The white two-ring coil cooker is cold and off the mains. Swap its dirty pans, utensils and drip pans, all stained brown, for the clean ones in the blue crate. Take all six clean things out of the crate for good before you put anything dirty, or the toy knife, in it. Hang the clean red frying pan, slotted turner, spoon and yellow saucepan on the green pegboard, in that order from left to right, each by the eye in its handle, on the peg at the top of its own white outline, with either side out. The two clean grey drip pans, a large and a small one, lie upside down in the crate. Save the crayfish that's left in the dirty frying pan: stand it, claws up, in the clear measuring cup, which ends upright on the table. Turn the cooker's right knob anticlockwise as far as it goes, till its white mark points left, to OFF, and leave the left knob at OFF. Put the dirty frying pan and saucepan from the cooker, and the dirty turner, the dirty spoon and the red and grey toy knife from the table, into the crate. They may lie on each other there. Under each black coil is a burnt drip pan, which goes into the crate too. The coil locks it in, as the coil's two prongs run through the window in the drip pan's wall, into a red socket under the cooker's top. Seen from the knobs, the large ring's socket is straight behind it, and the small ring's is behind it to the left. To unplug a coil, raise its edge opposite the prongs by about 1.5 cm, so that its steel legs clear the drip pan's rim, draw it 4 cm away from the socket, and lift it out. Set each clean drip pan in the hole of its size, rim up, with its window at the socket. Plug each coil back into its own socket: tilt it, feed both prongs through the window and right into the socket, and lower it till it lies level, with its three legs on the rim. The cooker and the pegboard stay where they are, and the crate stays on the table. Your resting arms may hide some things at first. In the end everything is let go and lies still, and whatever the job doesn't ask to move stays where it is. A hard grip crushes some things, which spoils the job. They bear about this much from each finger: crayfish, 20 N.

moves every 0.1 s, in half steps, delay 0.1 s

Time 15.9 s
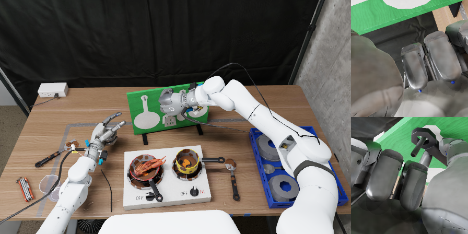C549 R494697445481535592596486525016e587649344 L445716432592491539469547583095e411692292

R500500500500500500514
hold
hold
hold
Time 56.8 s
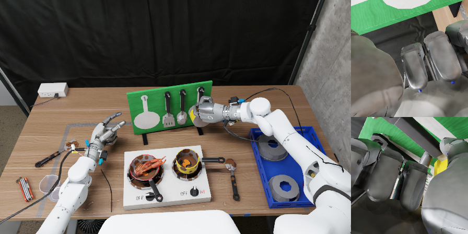C549 R529708451475515596597502525016e601661330 L445716432592491539469547583095e411692292

R500514507506502501490
R499508503503500501518
R501506502503500501518
R502504499500500500513
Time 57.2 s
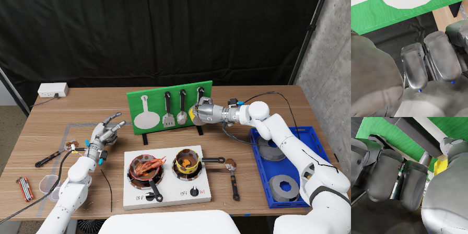C549 R528708452475512596597503525028e599662330 L445716432592491539469547583095e411692292

R503508498
R502506499
R502504499
hold
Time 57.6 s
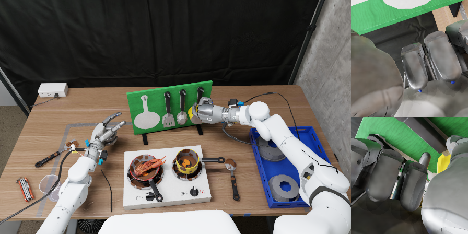C549 R529709452476512596597503524029e600662329 L445716432592491539469547583095e411692292

R503502489
R506500480
R512498462
R515496448
R516498438
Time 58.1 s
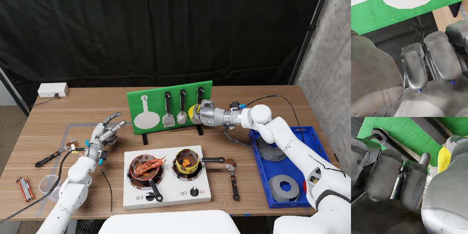C549 R531709445476512596597503524029e605662324 L445716432592491539469547583095e411692292

R514498437
R510500451
R506502465
R504500483
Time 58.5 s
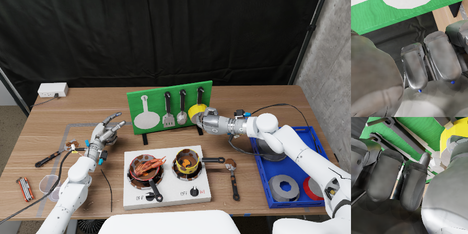C549 R533709435475513596597503524029e611660317 L445716432592491539469547583095e411692292

R501498494
R500496500
hold
hold
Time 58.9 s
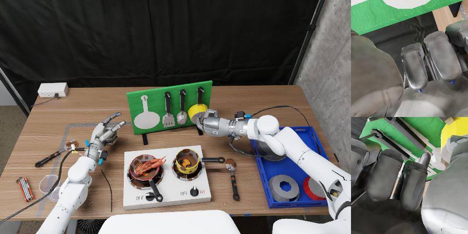C549 R533708435475513596597503524029e613659315 L445716432592491539469547583095e411692292

hold
R510484496504502507500
R518470491507504515500
R538448481512506526500
R551430473517508534500
R564426470517512539500
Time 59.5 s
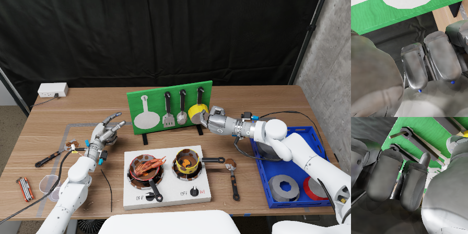C549 R539696432478499598596519522029e616659310 L445716432592491539469547583095e411692292

R563430465515512543500
R560436464515514543500
R558440464513516544500
R555450463512516545500
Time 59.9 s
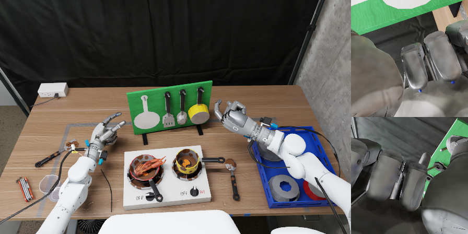C549 R552679426492482598587547515029e619660301 L445716432592491539469547583095e411692292

R553456464510516543500
R553476467507516545500
R550488466505518546500e484552463
R547502466504518545500e478560462
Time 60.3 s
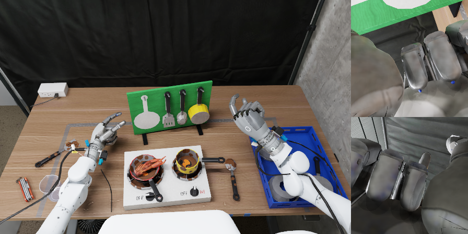C549 R563671420511476596569572510029e618666295 L445716432592491539469547583095e411692292

R553504467504520547500
R551512468501520547500
R546516469500520545500
R547518470500522545500
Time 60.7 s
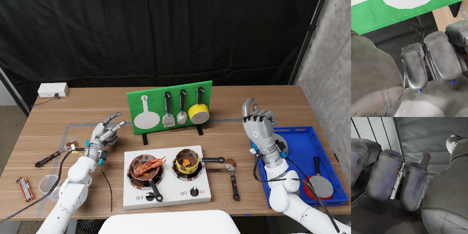C549 R575672414533482593542591503029e613677288 L445716432592491539469547583095e411692292

R547520470499522548500e451566455
R546522471496522547500e446566451
R555522470496524547500
R555518470496524547500
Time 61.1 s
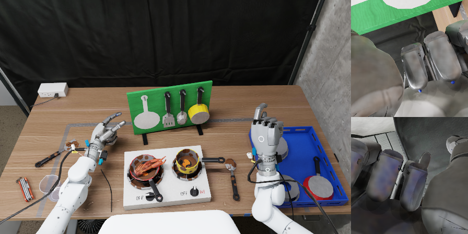C549 R585676408552498586510599497029e604688281 L445716432592491539469547583095e411692292

R550516471496524547500
R546518471495522545500e441544462
R544520472495522545500e432546460
R557532471492526548500
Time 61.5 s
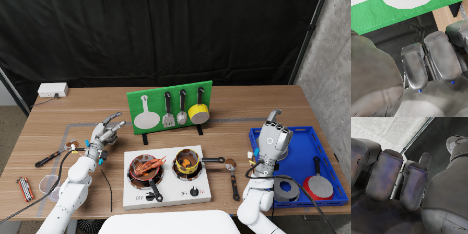C549 R595680403562520576476597494029e594695276 L445716432592491539469547583095e411692292

R556532472494526546500
R548536472494524546500e433530483
R546536476494522544500e423532482
R553556471493526545500
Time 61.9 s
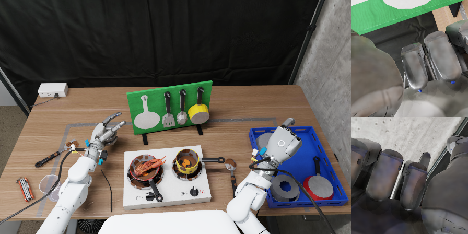C549 R605688398563545563445584495029e582701273 L445716432592491539469547583095e411692292

R556568472493526545500
R549578476493524545500
R551584475493526545500e417516507
R551590475492526543500e409514512
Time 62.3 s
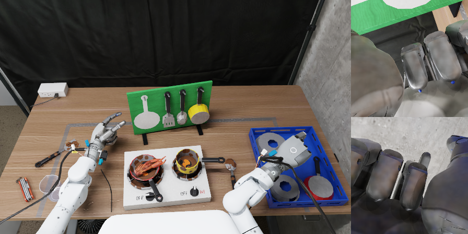C549 R615704393555568549422562502029e571704274 L445716432592491539469547583095e411692292

R556600472491528546500
R557602474490528544500
R553598476492528543500e452498544
R552596477492526540500e450496548
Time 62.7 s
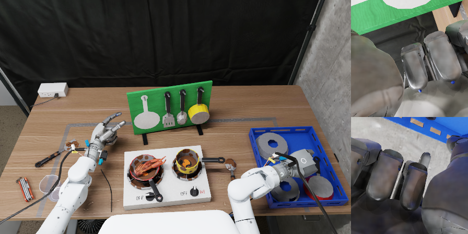C549 R625726388538586534407535514029e560705280 L445716432592491539469547583095e411692292

R551596475494526539500
R540570482495520529500
R529542489497514518500
R513518499498506508500e474494523
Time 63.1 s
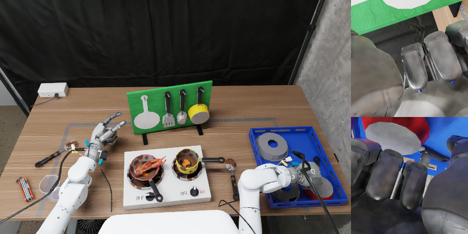C549 R632741384522594527405515526029e555704286 L445716432592491539469547583095e411692292

R506504499e472496513
R498506501
hold
hold
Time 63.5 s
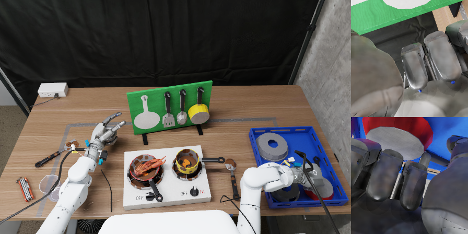C549 R633742383521594526405514527029e553704289 L445716432592491539469547583095e411692292

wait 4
R510500505
R521500508
R549500514
R568500521e520494535
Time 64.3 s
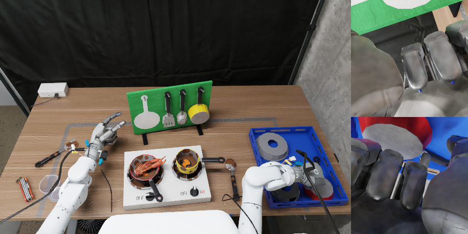C549 R637743386520594526404513526029e554704291 L445716432592491539469547583095e411692292

R576502523502504499500e521490541
R572508521
R554518518
R541524517
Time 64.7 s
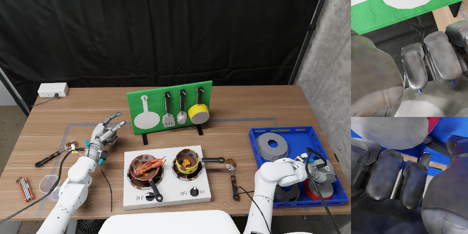C549 R650745390521594527405514528029e559702297 L445716432592491539469547583095e411692292

R520526513
R513518506
R507510503
R503504501
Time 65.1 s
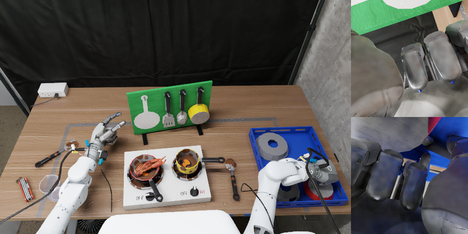C549 R653749392521594526405514528029e560701300 L445716432592491539469547583095e411692292

hold
hold
R502502499
R502504499
R502506499
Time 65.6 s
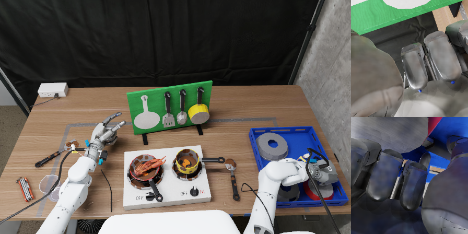C549 R653749392521594526405514528029e560701301 L445716432592491539469547583095e411692292

R500508500
R500508500
R498508501
R499506498500500500469
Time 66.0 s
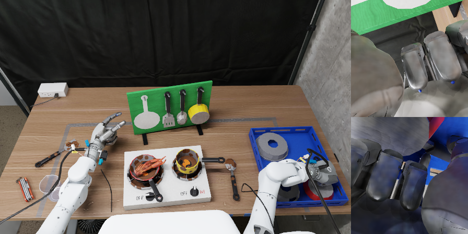C549 R653750392522594526405514528029e560701301 L445716432592491539469547583095e411692292

R500500500500500500469
R500500500500500500486
R500500500500500500486
R500500500500500500486
R498490501 L502494496503500508460
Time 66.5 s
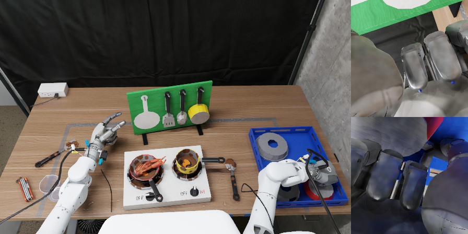C549 R653751392522594526405514528016e560701301 L445716432592491539469547583095e410692291

R497478502 L505488490504500514460
R494450506 L511476479510502527480
R492432510 L517470470514502538494
R474426514504494495490 L519464467518502543500
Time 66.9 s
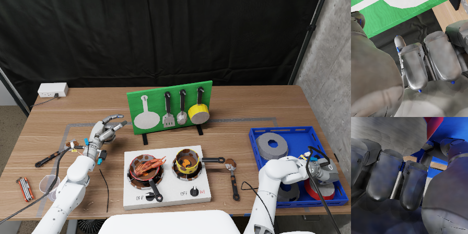C549 R652743392521594526405514528016e560701300 L446712429592506540461534585047e405690288

R452428518505488492490 L523462465516504544500
R420440519506478487490 L522462463514504545500
R396450523508470483490 L522460463517502546500
R381460521509466480490 L522458463518502548500
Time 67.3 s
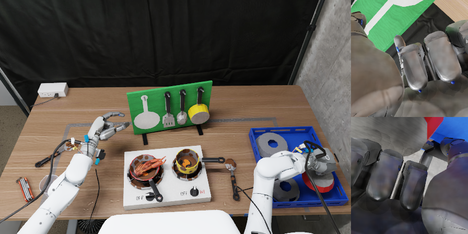C549 R639729397525591533404521516016e558703292 L450705422585532541454509589047e396684282

R377460518509466480490 L522458463517502546500
R374462518510464482490 L520456464517502546500
R375460519510464482490 L523458465517502546500
R377462518510466482490 L523456465517504546500
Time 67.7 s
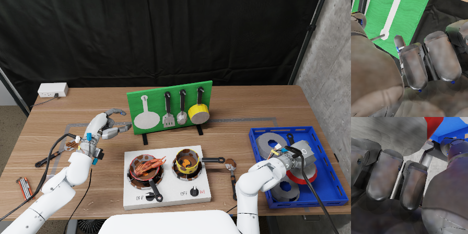C549 R616720401528584547406534495016e553705278 L453697416570554546456482588047e388675278

R377460518510466482490e512500440 L522456463517504546500
R375460519510464482490e521500447 L520456464517502546500
R375458519510462482490 L523458465517502546500
R375458519511464484490 L524458463517504546500
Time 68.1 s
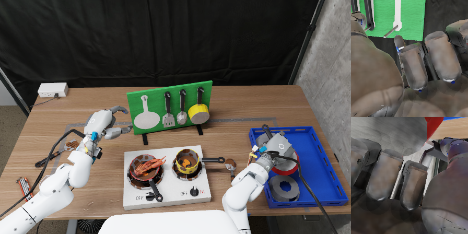C549 R592711406526576559415547476016e555705268 L457688409549569553468458585047e382666276

R380458519511464484490 L524460463517504546500
R378458520512464485490 L523462462517502546500e488470496
R380456519512464485490 L526462462516502544500e491478496
R378456520512464485490 L524462463515502543500
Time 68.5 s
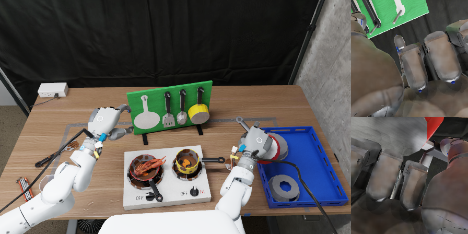C549 R568703410517568571429558461016e559705264 L460680403524574562487439578047e378658276

R381454521513464487490 L523462465514502545500
R381452521511462488490 L525466472515502543500
R382448522511462488490 L529468482513504536500e507520507
R382448522512464490490 L532482510508502524500e522556517
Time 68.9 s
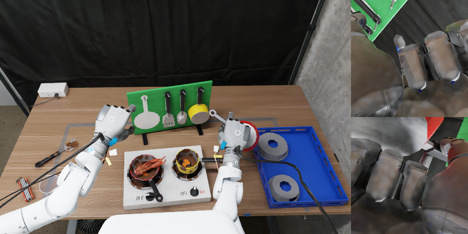C549 R544694415503562579446567449016e564705266 L465673397501571570510430571047e378657279

R382448522514464491490 L532486536506500513500
R380448523514462491490e531498554 L525494543
R383448524514462491490e530496564 L519496538
R383446524512462493490 L508498521
